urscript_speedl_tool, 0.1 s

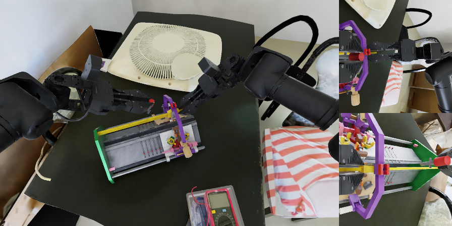R 47 588 427, -67 71 -22, -31 -1 95, 13. L -69 473 373, 82 51 27, 28 6 -96, 16. Camera 750, 0 82 58, 100 0 0

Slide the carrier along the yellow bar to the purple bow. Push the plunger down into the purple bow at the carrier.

speedl(in_tool([0.000, 0.000, 0.000, 0.00, 0.00, 0.00]), a=5) # right
rq_move(255) # right
speedl(in_tool([0.080, -0.038, 0.096, 0.11, 0.45, -0.10]), a=5) # left
rq_move(255) # left
